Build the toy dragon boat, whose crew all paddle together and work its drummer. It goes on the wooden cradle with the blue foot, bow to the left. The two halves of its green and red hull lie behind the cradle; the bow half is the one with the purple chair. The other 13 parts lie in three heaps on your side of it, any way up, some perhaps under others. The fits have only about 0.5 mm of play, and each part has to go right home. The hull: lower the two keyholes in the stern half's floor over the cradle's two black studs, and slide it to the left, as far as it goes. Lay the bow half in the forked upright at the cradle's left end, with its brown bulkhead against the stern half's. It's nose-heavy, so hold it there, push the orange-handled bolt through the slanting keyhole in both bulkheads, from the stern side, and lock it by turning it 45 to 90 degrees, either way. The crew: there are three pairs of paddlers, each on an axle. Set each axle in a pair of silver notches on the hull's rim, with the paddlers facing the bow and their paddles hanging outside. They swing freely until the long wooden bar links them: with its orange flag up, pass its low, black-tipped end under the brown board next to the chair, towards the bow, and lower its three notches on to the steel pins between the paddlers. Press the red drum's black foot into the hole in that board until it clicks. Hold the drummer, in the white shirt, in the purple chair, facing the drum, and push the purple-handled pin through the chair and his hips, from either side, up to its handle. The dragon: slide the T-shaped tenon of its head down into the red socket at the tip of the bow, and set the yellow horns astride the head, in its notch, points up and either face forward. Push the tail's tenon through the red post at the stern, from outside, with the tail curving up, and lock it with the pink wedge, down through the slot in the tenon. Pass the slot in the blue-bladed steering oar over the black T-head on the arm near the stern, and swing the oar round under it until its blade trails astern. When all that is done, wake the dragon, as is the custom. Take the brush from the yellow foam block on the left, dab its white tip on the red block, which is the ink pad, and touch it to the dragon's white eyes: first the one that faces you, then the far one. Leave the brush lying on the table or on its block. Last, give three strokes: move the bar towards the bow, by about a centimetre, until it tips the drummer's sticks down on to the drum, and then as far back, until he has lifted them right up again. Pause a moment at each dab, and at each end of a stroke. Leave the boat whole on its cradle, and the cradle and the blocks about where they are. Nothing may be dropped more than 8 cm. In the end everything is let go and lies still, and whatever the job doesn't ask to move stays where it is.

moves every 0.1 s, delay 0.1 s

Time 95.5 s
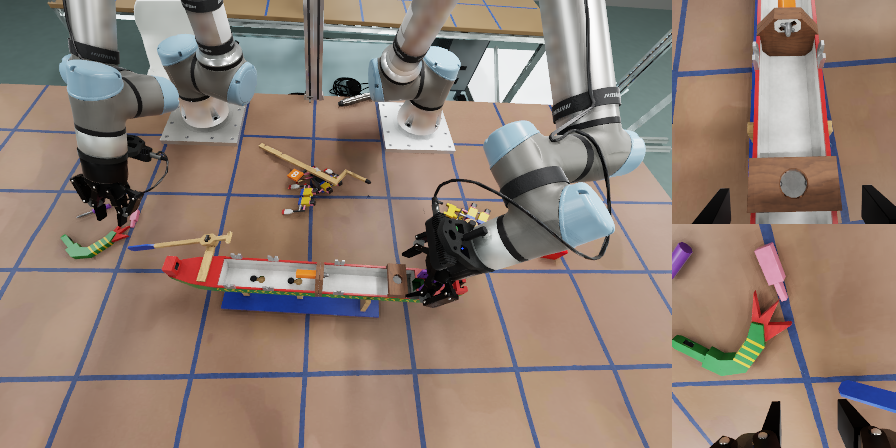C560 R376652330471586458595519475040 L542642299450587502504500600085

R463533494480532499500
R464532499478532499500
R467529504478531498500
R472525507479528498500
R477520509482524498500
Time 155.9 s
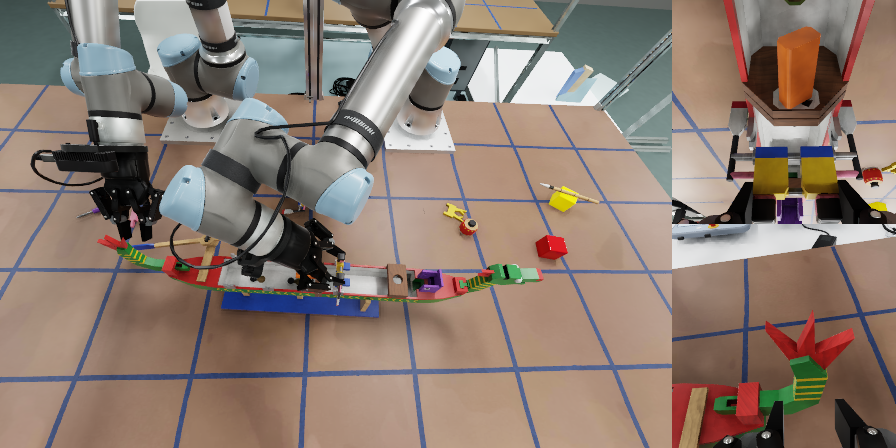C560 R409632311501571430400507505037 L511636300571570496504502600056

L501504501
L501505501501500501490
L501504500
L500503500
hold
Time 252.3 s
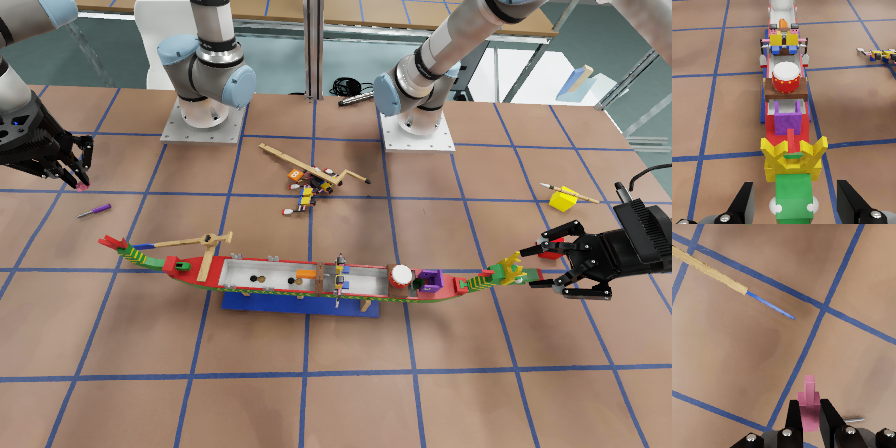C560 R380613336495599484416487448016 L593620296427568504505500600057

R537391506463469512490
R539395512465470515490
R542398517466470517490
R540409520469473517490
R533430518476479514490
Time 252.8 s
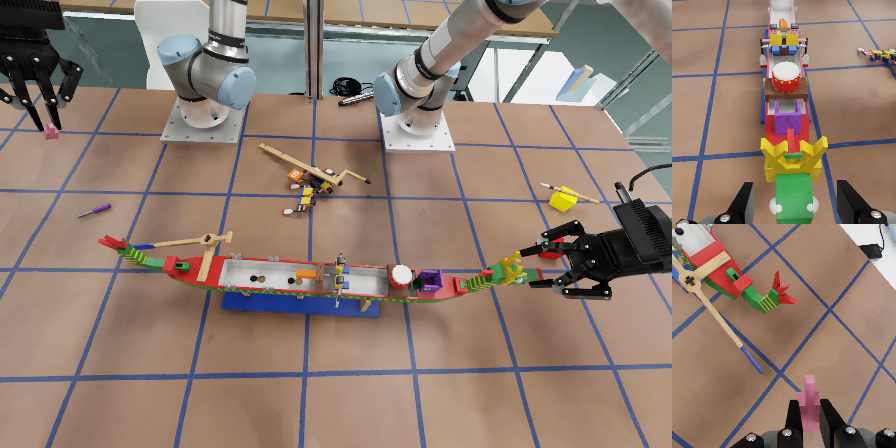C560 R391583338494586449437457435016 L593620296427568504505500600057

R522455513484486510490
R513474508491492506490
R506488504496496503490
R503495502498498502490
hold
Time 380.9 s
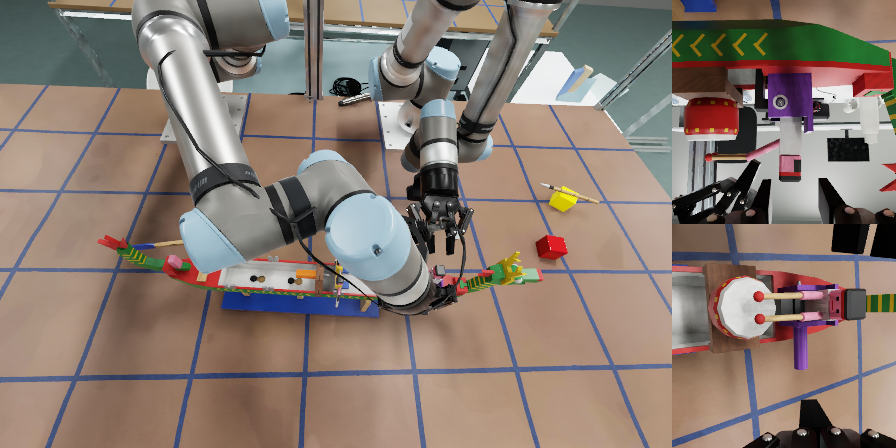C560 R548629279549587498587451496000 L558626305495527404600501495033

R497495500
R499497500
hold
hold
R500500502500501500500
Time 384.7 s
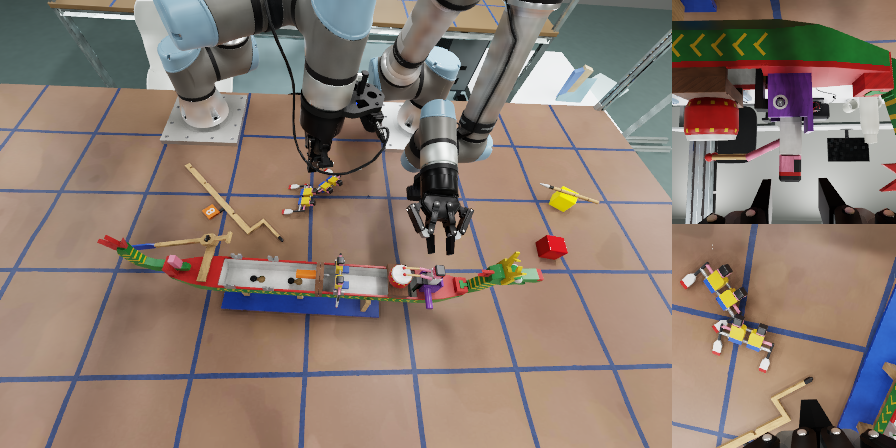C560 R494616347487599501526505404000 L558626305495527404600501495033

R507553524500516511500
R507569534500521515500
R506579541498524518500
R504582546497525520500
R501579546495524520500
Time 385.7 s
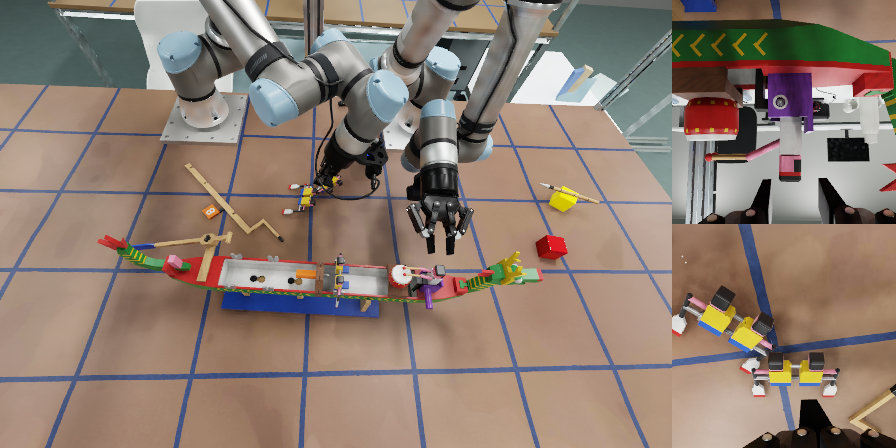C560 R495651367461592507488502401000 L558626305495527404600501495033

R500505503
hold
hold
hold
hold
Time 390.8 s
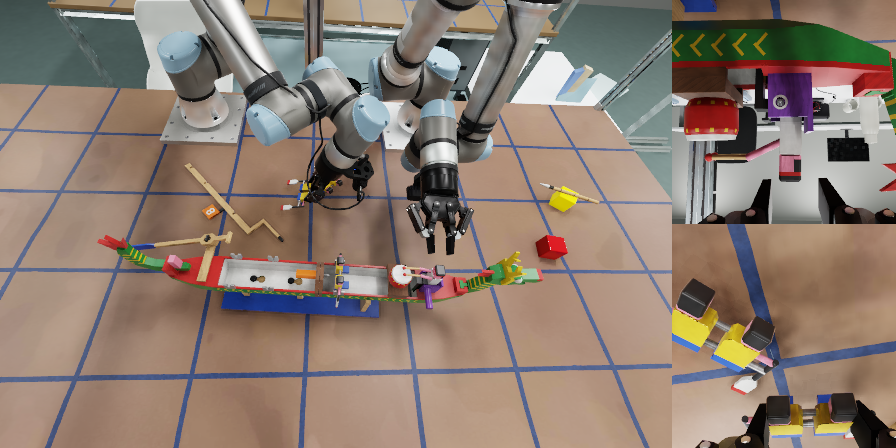C560 R490664368460591506487500401056 L558626305495527404600501495033

hold
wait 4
R500499498501501499490
R502497493504503495490
R504493485507505489490
R507486473510509482490
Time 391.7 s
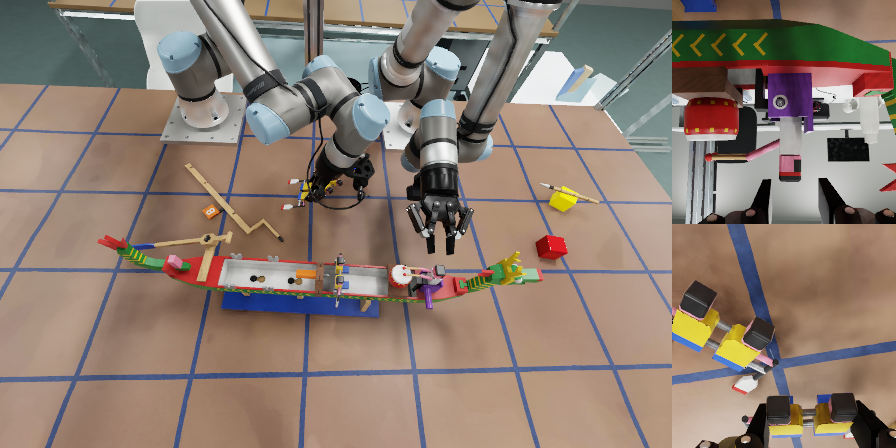C560 R490663367462592508485502401056 L558626305495527404600501495033

R510477460513512474490
R512466446514514466490
R512452430513515459490
R510437416510516453490
R504422403505516449490
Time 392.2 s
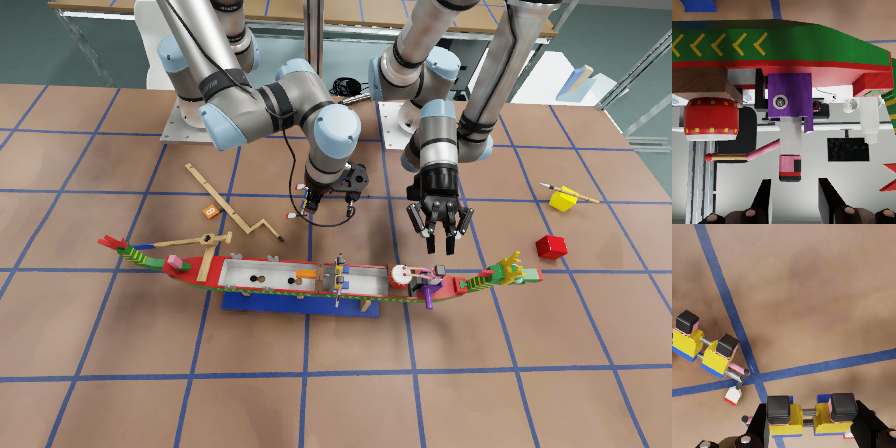C560 R494654353495597524476522405056 L558626305495527404600501495033

R501435421502513460490
R493426415498512460490
R485417411494512460490
R476407405490512459490
R477424424491510467490
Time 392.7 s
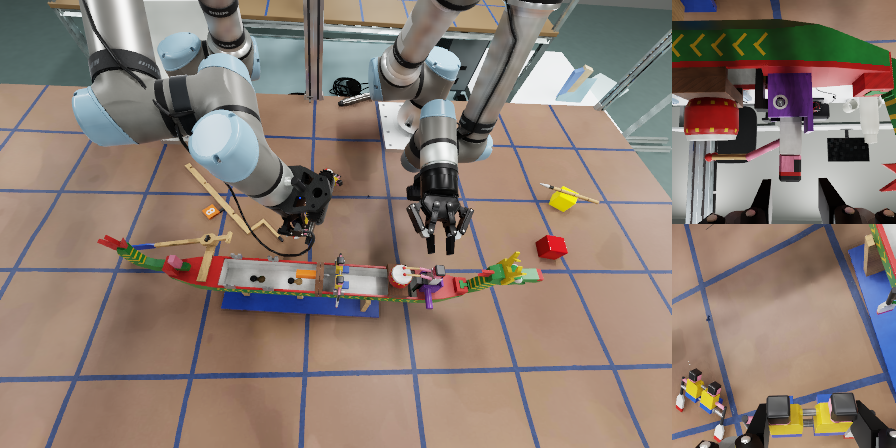C560 R494635330537590523476533409056 L558626305495527404600501495033

R471421427489509469490
R468425434488508472490
R467430441488508476490
R471442453489506481490
R479460468492505487490
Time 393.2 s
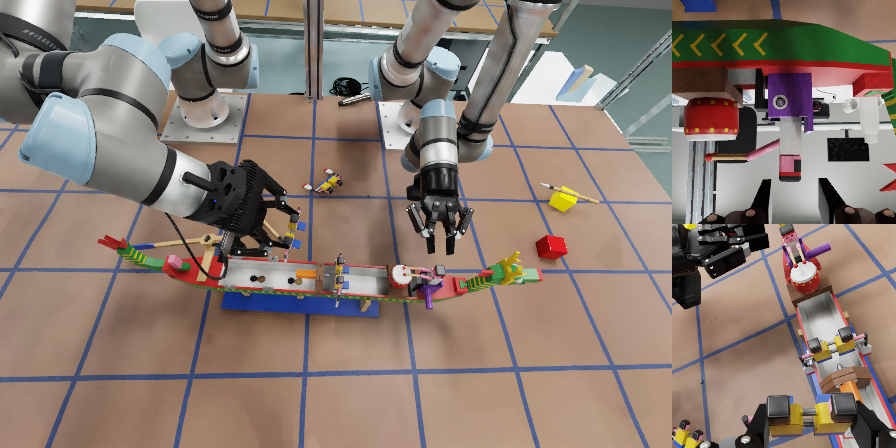C560 R485609306567574507477530407056 L558626305495527404600501495033

R487476481495503492490
R493487490497501496490
R496494495
R498497497
R498499498
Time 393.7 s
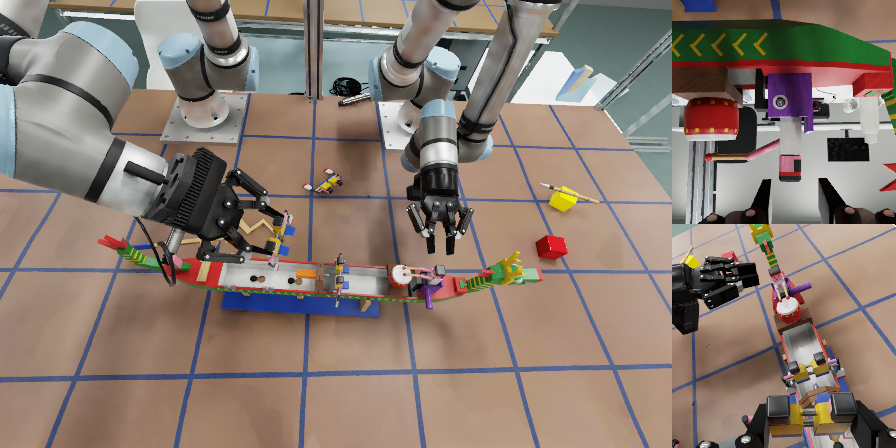C560 R482603302572569502477527407056 L558626305495527404600501495033

hold
hold
hold
R498509500498499500490
R492529498493495500490
R485554498486489501490
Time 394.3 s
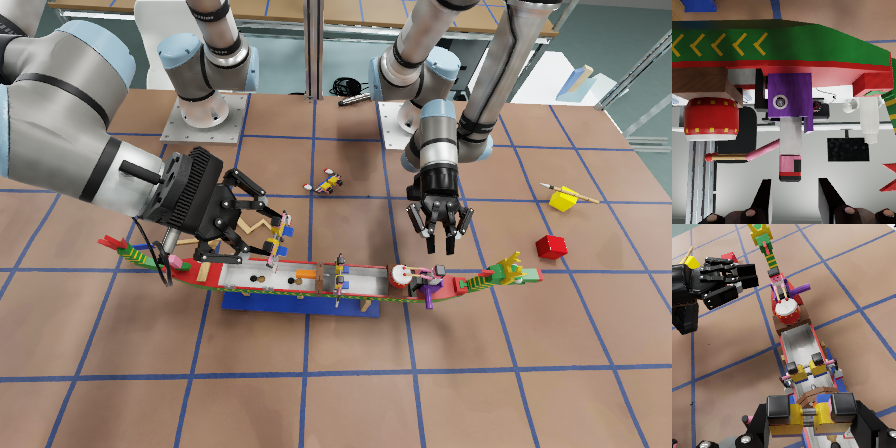C560 R481604301572569502478526406056 L558626305495527404600501495033

R479575499479485501490
R476584501477483502490
R479574503479484502490
R484554504485489502490
R490534504491493501490
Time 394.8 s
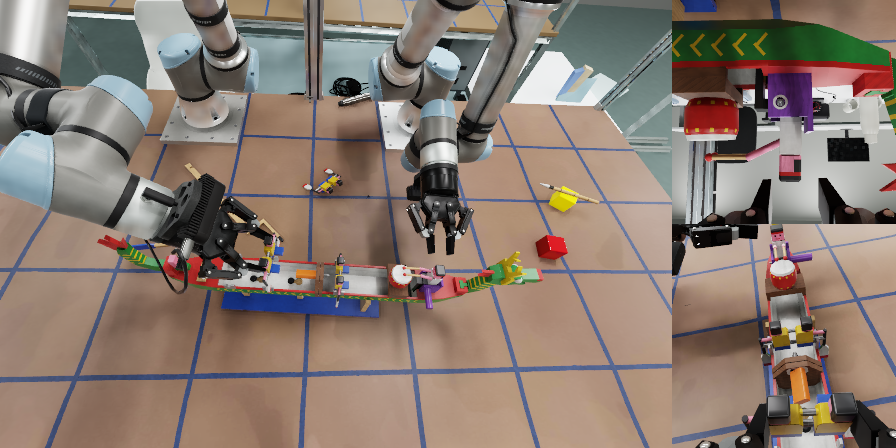C560 R475624301571570498492505400056 L558626305495527404600501495033

R495519503495496501490
R498511502
R499506501
R500504501
R500503501
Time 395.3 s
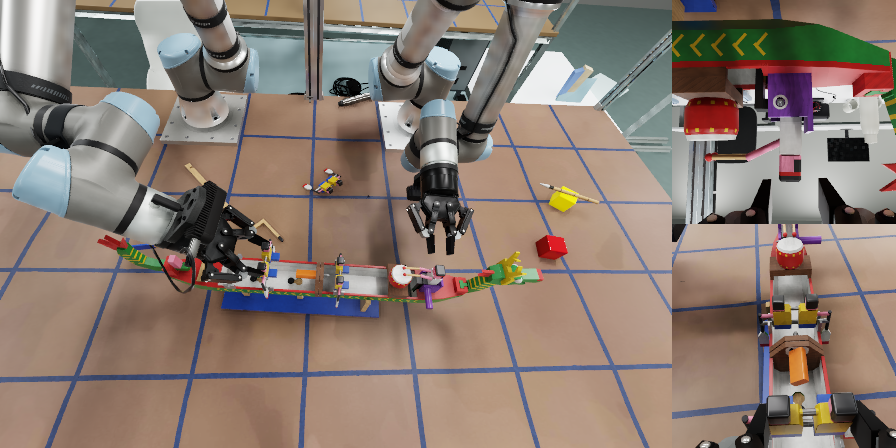C560 R474628301571570497496501400056 L558626305495527404600501495033

hold
hold
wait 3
R500504500
R500508500
R500510500
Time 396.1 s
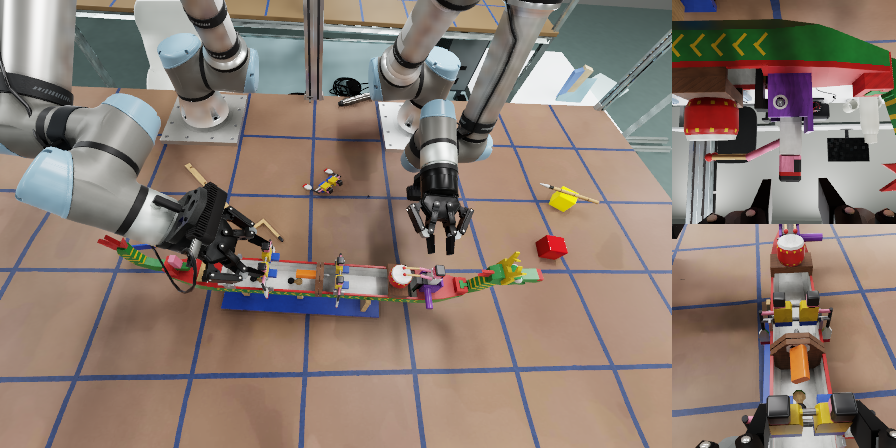C560 R473630301571571498496501400056 L558626305495527404600501495033

R500512500
R500513500
R500513499
R500512499
R500511499
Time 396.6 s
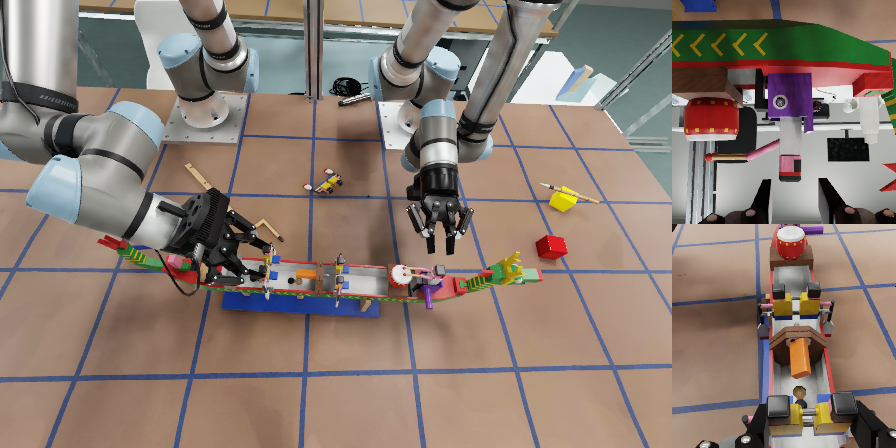C560 R473633301571571498496501400056 L558626305495527404600501495033

R500510500
R500509500
R500508500
R500508500
R500507500
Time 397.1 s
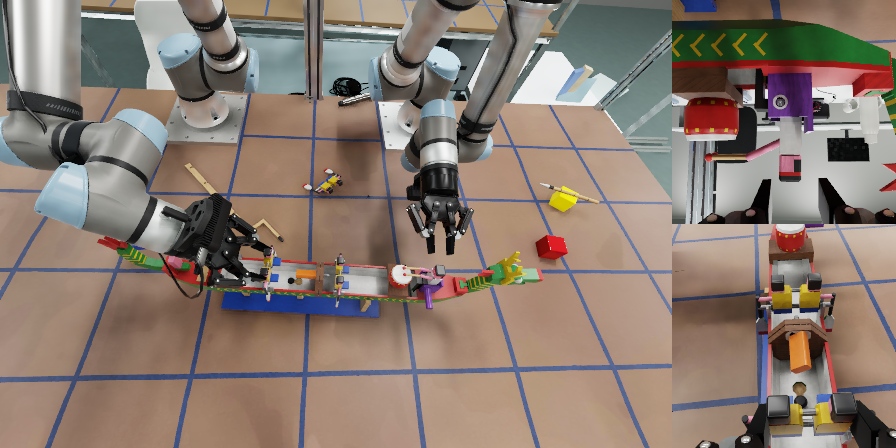C560 R473636301571571498496501400056 L558626305495527404600501495033

R500505500
R500505500
R500504500
R500504500
R500504500
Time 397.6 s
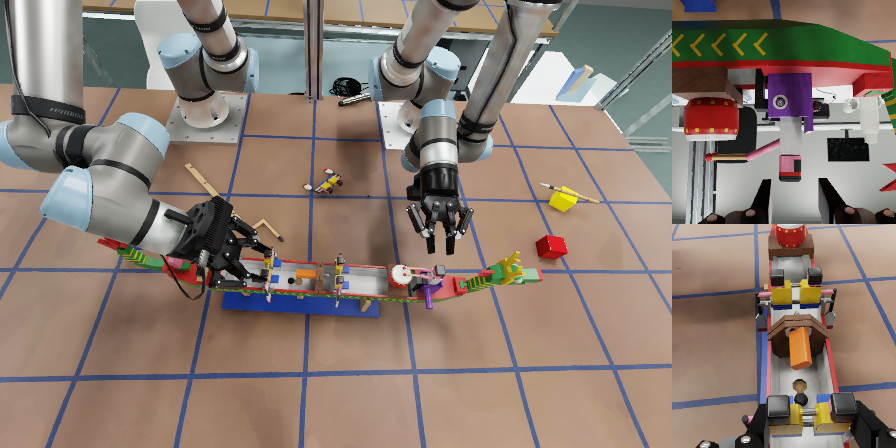C560 R473638301571571498496501400056 L558626305495527404600501495033

R500504500
R500504500
R500503500
R500503500
R500503500
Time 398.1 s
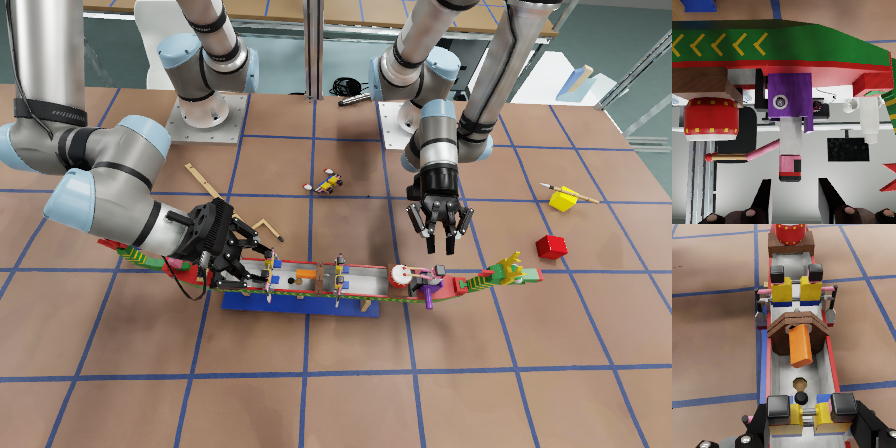C560 R473639301571571498496501400056 L558626305495527404600501495033

R500504500
R500503500
R500503500
R500504500
R500504500
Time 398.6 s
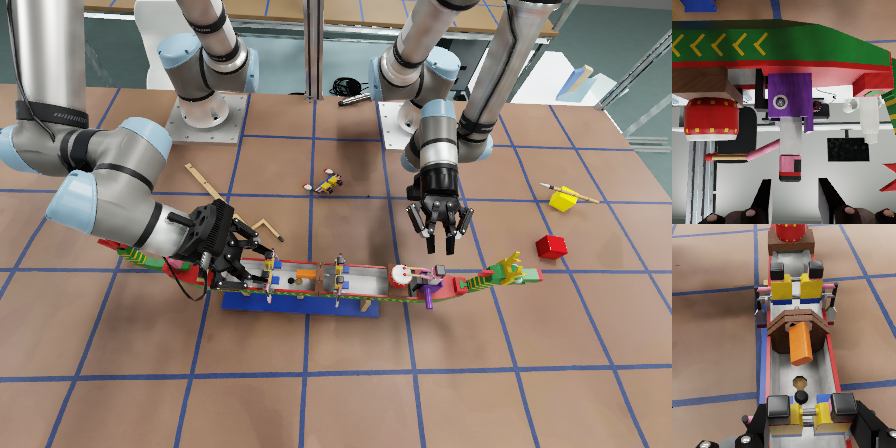C560 R473640301571571498496501400056 L558626305495527404600501495033

R500503500
R500502500
hold
hold
hold
R500500500500500500514
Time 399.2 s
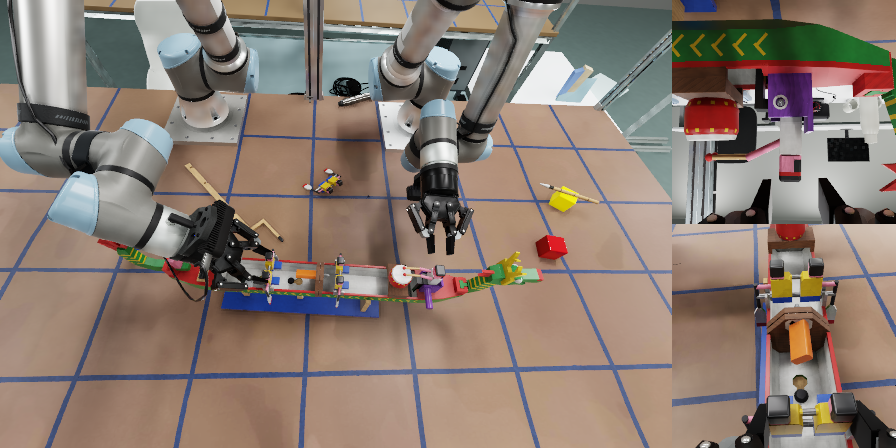C560 R473640301571571497496501400056 L558626305495527404600501495033

R500500500500500500514
R500500500500500500514
R500500500500500500514
R500500500500500500514
hold
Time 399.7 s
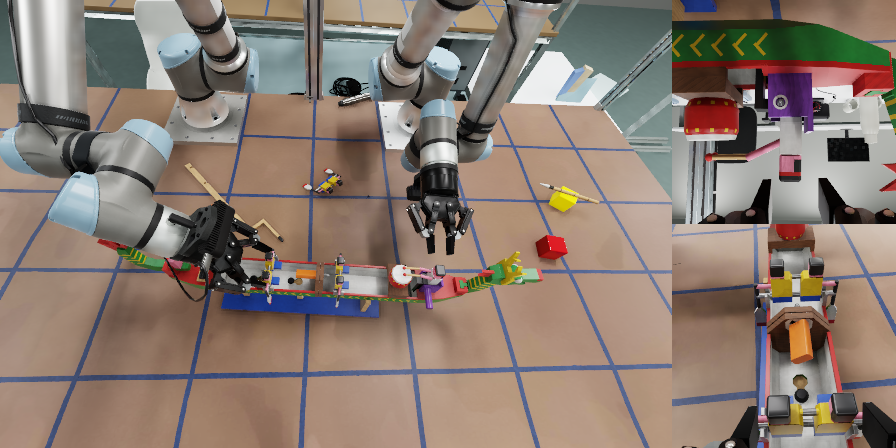C560 R474640301571571498496501400070 L558626305495527404600501495033

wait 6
R499498500
R497496500
R493492500
R488488500
R485484500
R486485500
R490489500
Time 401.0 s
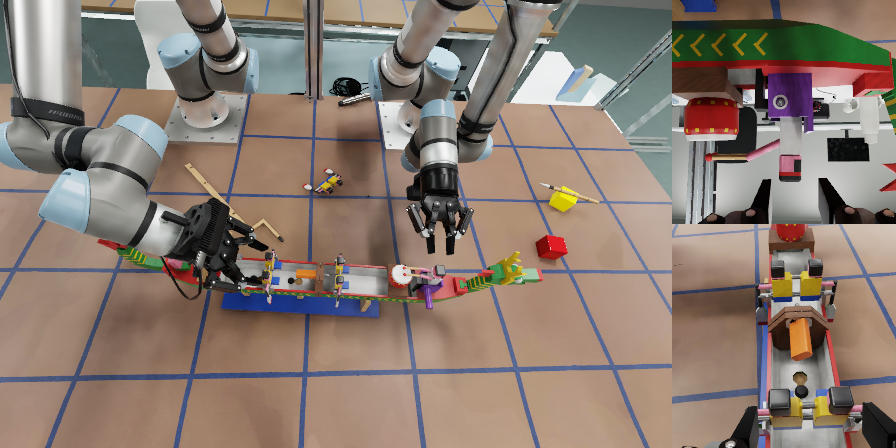C560 R471639302571571498496501400070 L558626305495527404600501495033

R493492500
R496495499
R498497499
R499498499
R499498499
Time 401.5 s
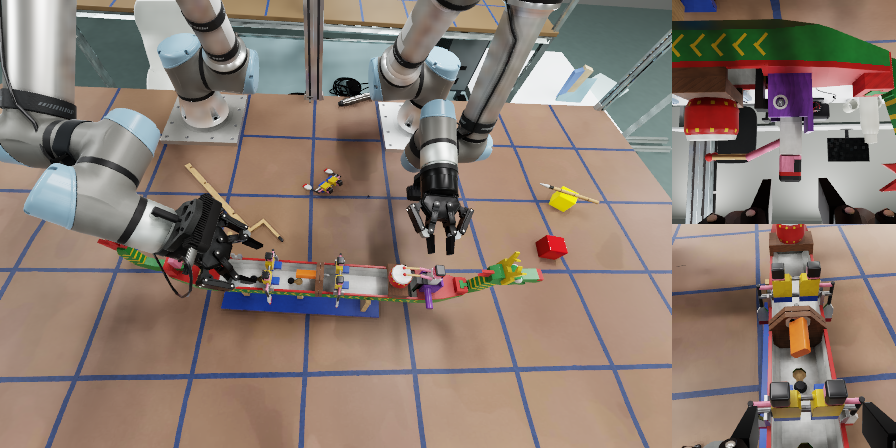C560 R469636302571570498496501400070 L558626305495527404600501495033

hold
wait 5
L504494496500499502500
L515481487501496506500
L530461477502492512500
L545440469502488518500
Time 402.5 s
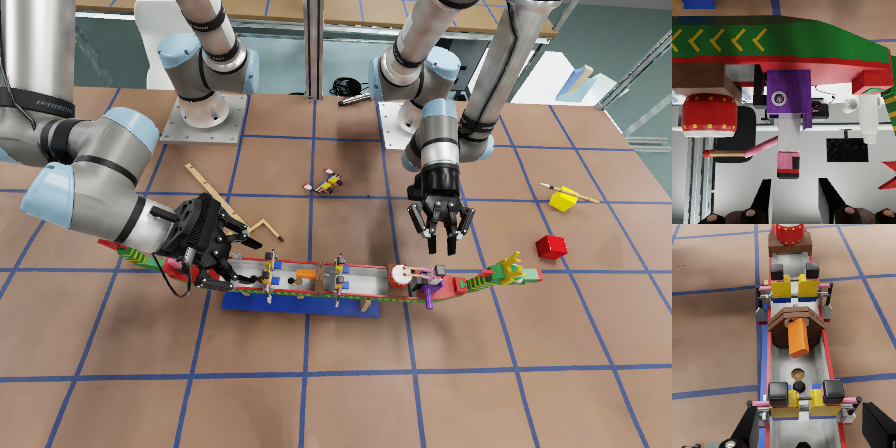C560 R469636301571571497496501400070 L560624303496527404600504497033

L555424467502486521500
L556419472502485522500
L548429480502487519500
L533449488501491513500
L520468494501495508500
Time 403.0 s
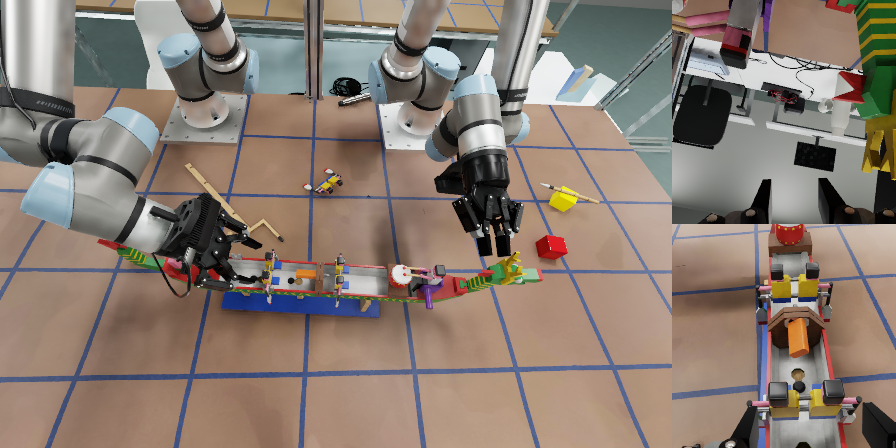C560 R469636301571571497496501400070 L574605295502529404597522509033

L511483497500497504500
L506492499
L503496499
L502498500
hold
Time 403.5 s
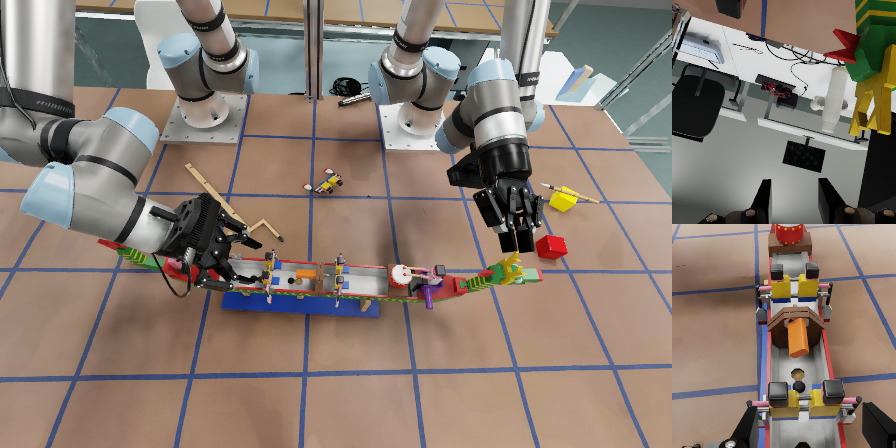C560 R469636301571571497496501400070 L578599294504530405595527513033

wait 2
L502502499501500501500
L509504498502498504500
L519508496504494508500
L532512494507490513500
L547518492509485518500
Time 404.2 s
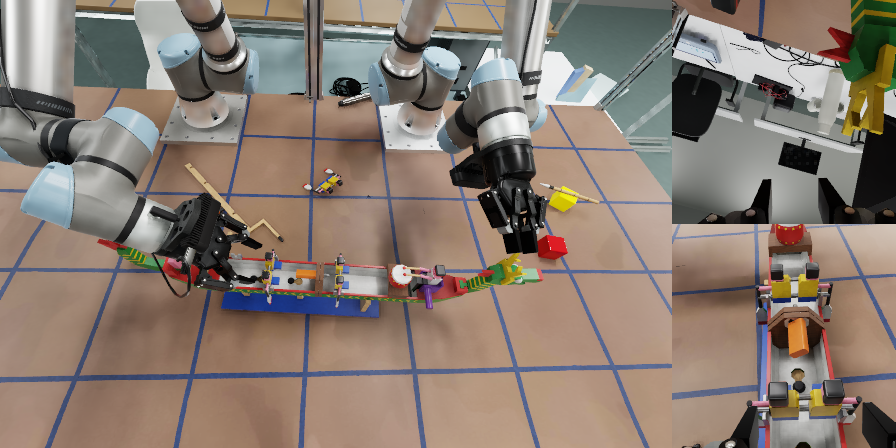C560 R469636301571571497496501400070 L580599294506531405594530515033

L562522492512481523500
L575527495514476528500
L587531499515471532500
L596534505516466536500
L604536513516460539500
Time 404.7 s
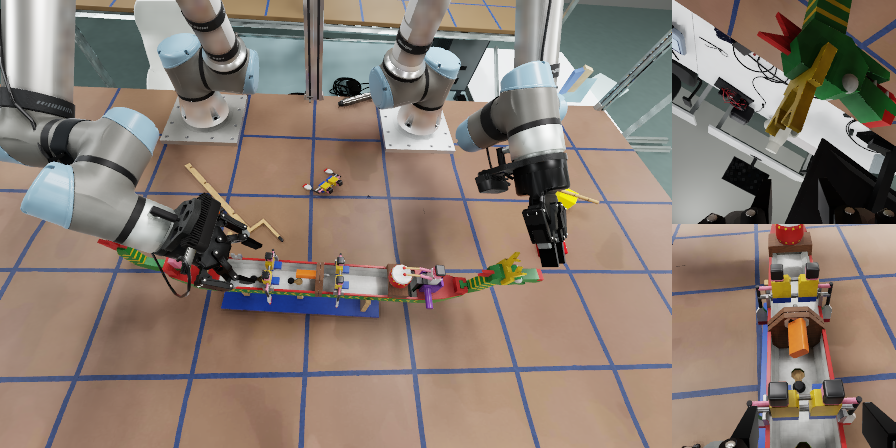C560 R469636301571571497496501400070 L602607292517548414575550542033

L609536523516456541500
L611536533516451543500
L611535545516448543500
L609534556515444543500
L604531566514441542500
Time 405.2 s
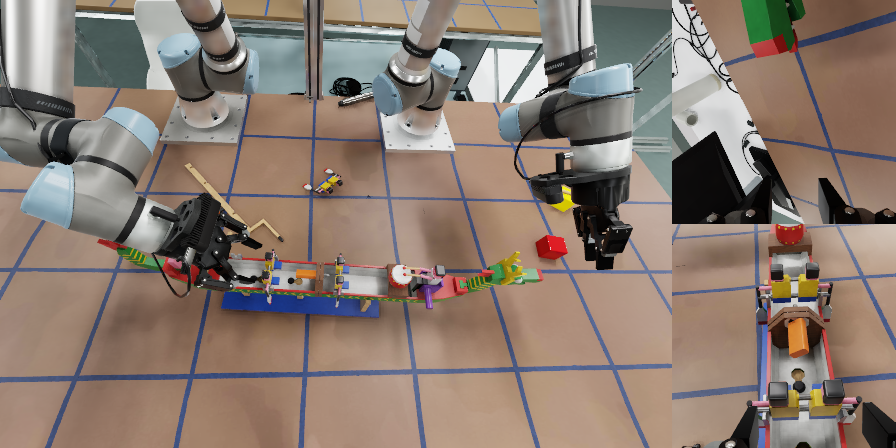C560 R469636301571571497496501400070 L632617298527569433527562574033

L597528575514439541500
L589523583513438539500
L579519589513437537500
L569514593513437534500
L558510594513439532500
